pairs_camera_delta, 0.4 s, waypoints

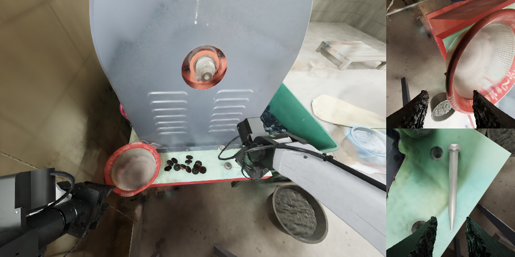R 207 141 511, 21 40 89, 58 68 -44, 33. L -244 193 384, 8 14 99, 26 -96 12, 50. Camera 551, 5 -58 -82

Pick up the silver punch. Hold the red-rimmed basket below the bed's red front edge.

R: position x=+2 y=+5 z=+1 rotation rx=-0.8 ry=+1.8 rz=+0.0 grip=-2 | L: position x=+4 y=-4 z=-3 rotation rx=+1.4 ry=+0.8 rz=-0.6 grip=+1
